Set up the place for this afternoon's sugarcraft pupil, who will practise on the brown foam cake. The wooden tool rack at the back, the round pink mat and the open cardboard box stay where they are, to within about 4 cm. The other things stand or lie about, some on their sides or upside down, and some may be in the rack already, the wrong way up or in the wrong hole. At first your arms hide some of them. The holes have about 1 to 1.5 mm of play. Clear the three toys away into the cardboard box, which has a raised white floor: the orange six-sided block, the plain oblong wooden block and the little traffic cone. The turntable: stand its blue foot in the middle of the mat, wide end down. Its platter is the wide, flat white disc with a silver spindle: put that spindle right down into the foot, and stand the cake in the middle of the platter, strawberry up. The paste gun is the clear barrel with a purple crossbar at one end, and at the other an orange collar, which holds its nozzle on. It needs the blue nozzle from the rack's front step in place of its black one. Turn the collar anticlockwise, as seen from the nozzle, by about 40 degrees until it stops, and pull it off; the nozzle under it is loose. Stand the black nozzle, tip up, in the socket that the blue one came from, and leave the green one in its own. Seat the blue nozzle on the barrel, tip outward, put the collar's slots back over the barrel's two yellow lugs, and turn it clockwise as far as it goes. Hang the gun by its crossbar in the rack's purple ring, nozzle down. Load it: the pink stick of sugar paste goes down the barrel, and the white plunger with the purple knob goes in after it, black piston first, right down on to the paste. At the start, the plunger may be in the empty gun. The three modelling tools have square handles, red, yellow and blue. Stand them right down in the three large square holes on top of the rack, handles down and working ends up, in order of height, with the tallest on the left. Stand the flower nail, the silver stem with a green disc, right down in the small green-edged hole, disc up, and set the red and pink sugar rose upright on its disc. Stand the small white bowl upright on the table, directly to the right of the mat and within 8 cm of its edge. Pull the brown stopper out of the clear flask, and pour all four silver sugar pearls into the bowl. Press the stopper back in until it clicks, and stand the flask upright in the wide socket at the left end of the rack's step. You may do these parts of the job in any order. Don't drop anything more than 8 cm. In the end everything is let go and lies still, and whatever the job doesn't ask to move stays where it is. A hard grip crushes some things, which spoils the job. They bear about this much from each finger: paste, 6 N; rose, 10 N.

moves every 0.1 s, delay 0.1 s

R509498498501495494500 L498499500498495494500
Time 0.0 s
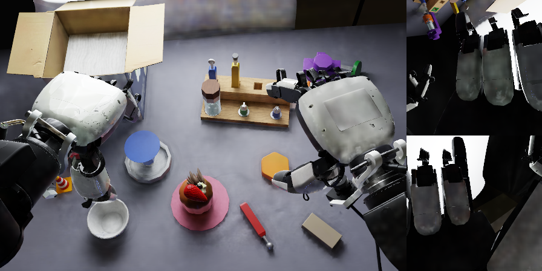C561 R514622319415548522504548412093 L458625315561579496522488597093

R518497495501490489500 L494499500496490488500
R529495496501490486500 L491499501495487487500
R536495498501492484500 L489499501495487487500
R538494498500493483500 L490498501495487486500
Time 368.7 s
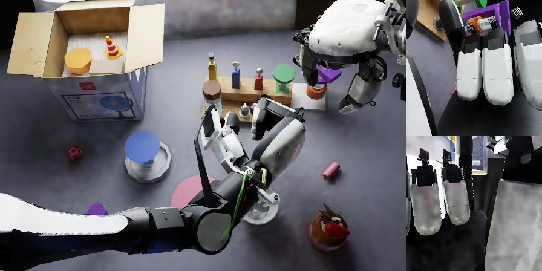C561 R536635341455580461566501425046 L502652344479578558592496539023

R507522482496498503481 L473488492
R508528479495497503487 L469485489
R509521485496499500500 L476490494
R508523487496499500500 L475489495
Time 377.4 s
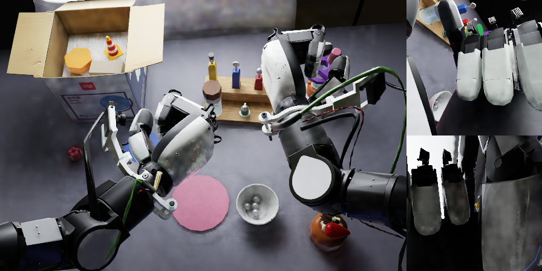C561 R537630356553564555562514423011 L470637338479578559592496539023

R496508510509501491500
R498511509508503492500
R498513505505502495500
R497511503503501496500
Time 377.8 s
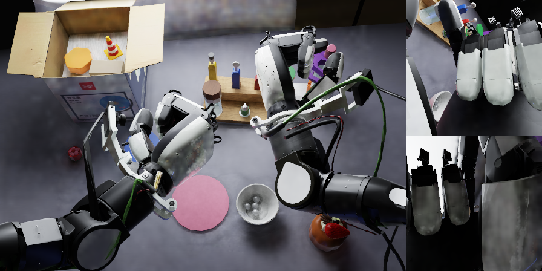C561 R537632359560552560562516424011 L470637338479578559592496539023

R498511502502500497500
R499511502502500498500
R499511501501501498500
R499508501
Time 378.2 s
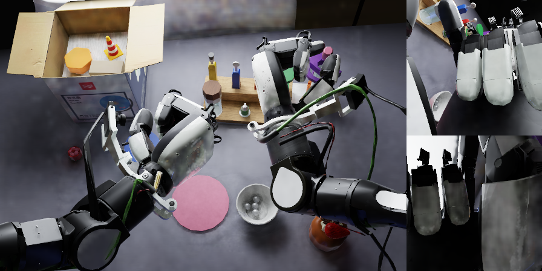C561 R537635360562548562563517424011 L470637338479578559592496539023

R498505500
R499503499
hold
hold
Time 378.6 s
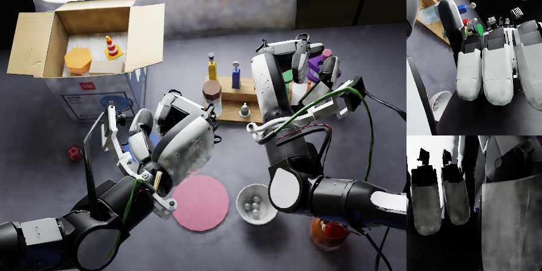C561 R536637361563547562562516423011 L470637338479578559592496539023

hold
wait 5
R499500500502498501500
R499501500503497503500
R501503500502499502500
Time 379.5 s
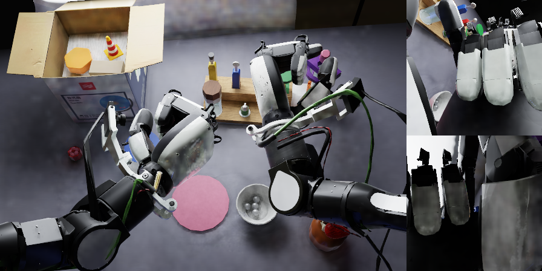C561 R536637360561547564564518425011 L470637338479578559592496539023

R503504500
R501503500
R499503500
R498502498
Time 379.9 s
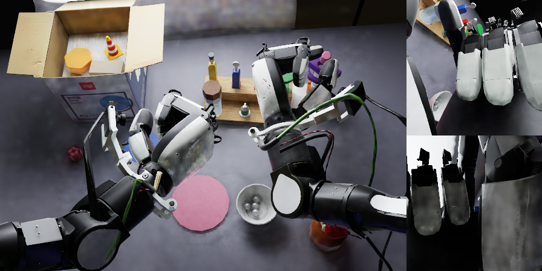C561 R536638360561546564564520425011 L470637338479578559592496539023

R498501497
R499501497
R499501497
R499500498
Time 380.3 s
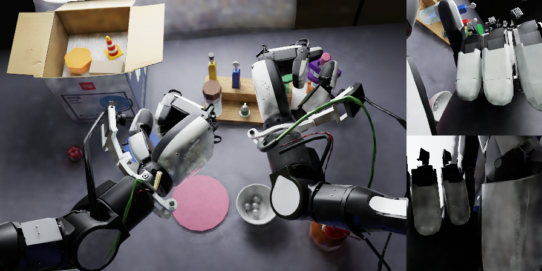C561 R536638360561546564563520425011 L470637338479578559592496539023

R498500498
R499499500495500502500
R499499501492500504500
R500496503491499504500
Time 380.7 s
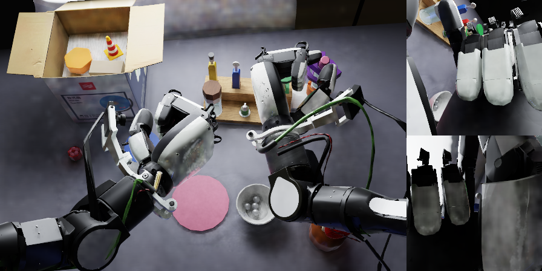C561 R536639359561550562563518424011 L470637338479578559592496539023

R501495503491499504500
R501496503490499504500
R501496503491499504500
R501495503491500504500
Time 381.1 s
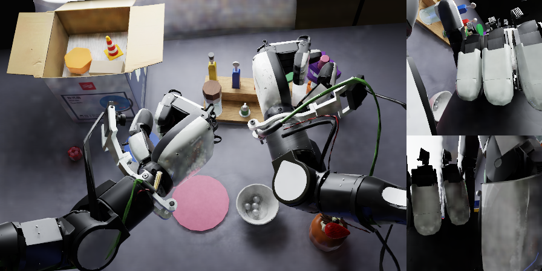C561 R536639360557561555562511423011 L470637338479578559592496539023

R501496503491500504500
R501496504494500504500
R502498503496500502500
R502500502
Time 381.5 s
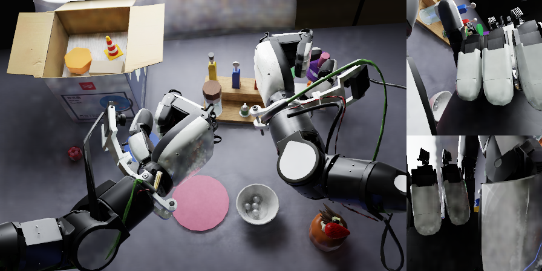C561 R536639361554569548562506421011 L470637338479578559592496539023

hold
R501500501499500501500
R501500501
R501500502498500501500
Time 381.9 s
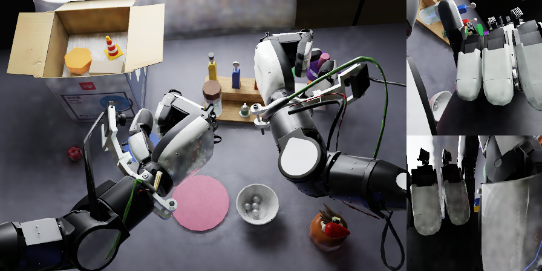C561 R536640361553571546562505422011 L470637338479578559592496539023

R502500502
R502499502
R502499501
hold
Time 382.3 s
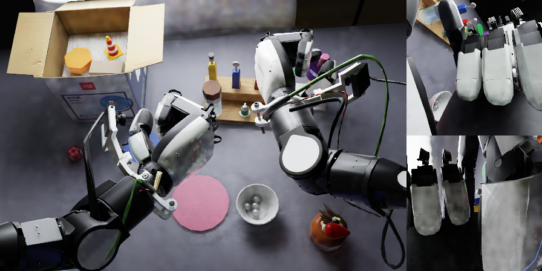C561 R536640361553572545562504421011 L470637338479578559592496539023

hold
hold
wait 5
R499499500500500500520
R500500500500500500520
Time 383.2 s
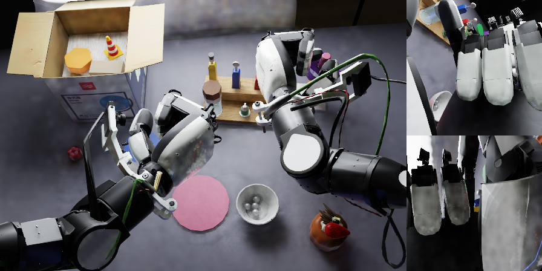C561 R537640361553572545562504421012 L470637338479578559592496539023

R500500500500500500514
R500500500500500500510
R500500500500500500507
R500501500500500500506
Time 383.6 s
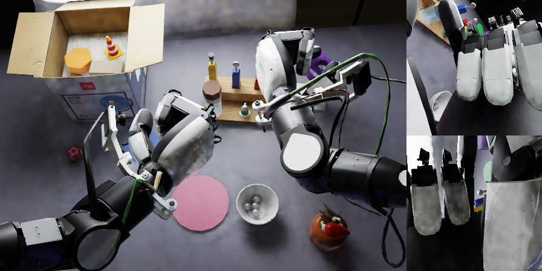C561 R537640361553572545562504421022 L470637338479578559592496539023

R500500500500500500505
R500500499500500500505
R498494498
R498489497
R496482496
